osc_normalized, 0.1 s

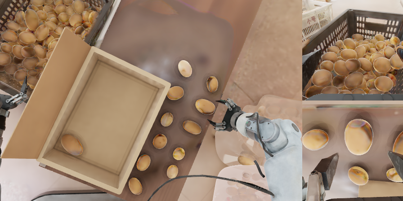R 416 -500 83, 22 29 -93, -92 39 -9, 73. L 543 207 103, 95 -16 -27, -16 -99 0, 101. Camera 437 -155 1000, 2 -12 -99, 0 -99 12

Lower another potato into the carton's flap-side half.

[0.003, 0.001, -0.020, 0.000, 0.000, 0.000, -0.47, 0.000, 0.000, 0.000, 0.000, 0.000, 0.000, -1.00]
